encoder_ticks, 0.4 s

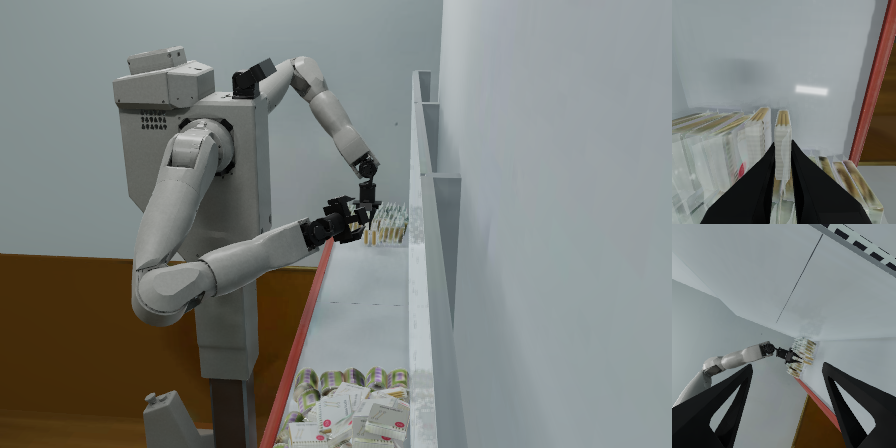R joints 3 -61 23 136 -118 -9 1, 418 -72 271, 53 85 2, 35 -20 -91, 83. L joints -43 118 5 -114 36 17 37, 422 386 65, 0 -15 -99, -100 -1 0, 17. Camera 547 -1812 876, -10 93 -34, 99 11 0
2083,1351,2308,3595,703,1941,2054,83,1560,3391,2108,747,2461,2246,2474,17

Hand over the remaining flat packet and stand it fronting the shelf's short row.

2083,1349,2309,3590,706,1936,2061,83,1560,3391,2108,747,2461,2246,2474,32
